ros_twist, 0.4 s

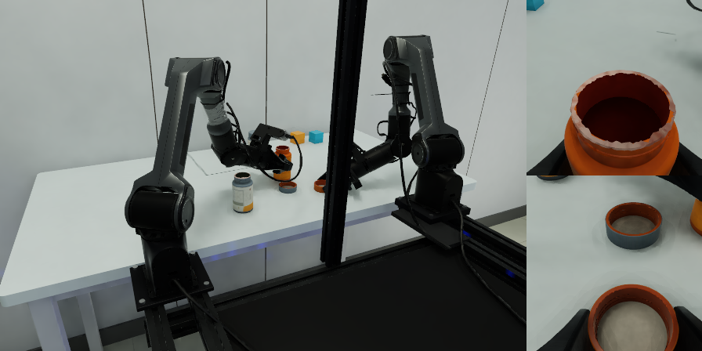R 229 -172 15, 29 83 -49, 94 -33 0, 49. L 346 -97 49, 26 -87 -42, -96 -29 0, 51. Camera -546 377 446, 83 -39 -40, -42 -91 0

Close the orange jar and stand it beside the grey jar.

right_twist: {linear: {x: 0.027, y: -0.008, z: 0.063}, angular: {x: -0.05, y: -0.28, z: 0.08}}
right_gripper: {position: 0.042}
left_twist: {linear: {x: -0.008, y: 0.000, z: 0.067}, angular: {x: -0.05, y: 0.02, z: -0.01}}
left_gripper: {position: 0.045}
